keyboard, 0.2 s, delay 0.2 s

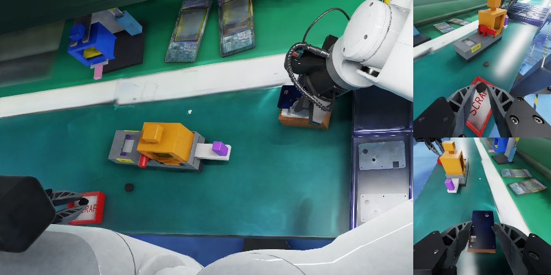R -188 742 412, -68 70 21, 29 -1 96, 44. L -686 773 291, 65 67 36, 49 0 -87, 21. Camera 817, -41 82 41, 89 45 0

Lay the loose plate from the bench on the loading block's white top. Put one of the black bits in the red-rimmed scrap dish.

R> f9 w1 k1 q1 j1 x44 L> f11 x21
